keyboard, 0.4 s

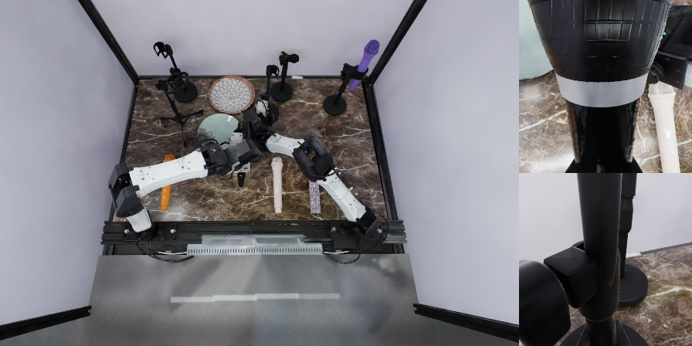R 43 958 688, 32 13 94, 95 0 -33, 16. L -56 868 378, 19 87 46, 98 -15 -13, 33. Camera 1034, 1 94 35, 100 -1 0

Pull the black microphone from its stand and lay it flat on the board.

R> a1 f2 x16 L> a6 f78 s26 k13 q3 j6 x33
